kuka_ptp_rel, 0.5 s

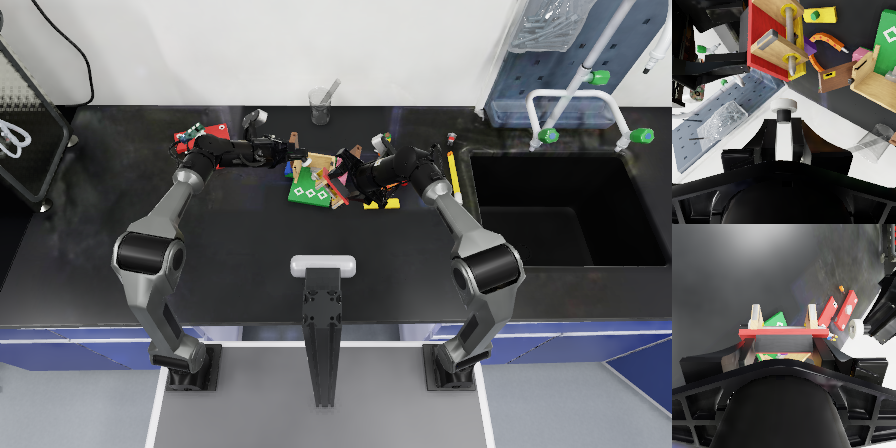R joints 21 97 -81 37 52 37, 368 -52 240, 30 59 -75, 44 62 66, 58. L joints -10 103 -84 -67 52 32, 428 54 279, 37 -81 -46, 36 58 -73, 13. Camera -199 -12 1038, 50 -2 -87, -1 -100 2

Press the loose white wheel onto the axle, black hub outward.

R: GRIP(16.8)
L: PTP_REL {A1 -0.56, A2 -0.26, A3 0.52, A4 0.14, A5 -0.81, A6 0.13}
L: GRIP(0.0)
